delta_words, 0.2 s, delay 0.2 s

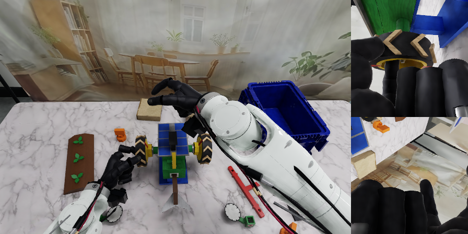R -53 399 430, -100 9 -3, -1 -40 -92, 57, tips -34 -119 203, -20 -190 200, -30 -137 94, -13 -136 82, 2 -128 80. L -115 576 376, 85 -40 34, -6 57 82, 13, tips -26 156 181, -17 165 176, -29 139 86, -18 136 76, 1 130 70. Camera 715, 0 73 68, 100 0 0

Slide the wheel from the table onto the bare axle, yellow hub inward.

R right 10 down 4 near 8 tipaway 1 cw 2 tipright 1 open 3t500500500i500500500 L right 1 tipaway 0 open 14t499499501i500500500
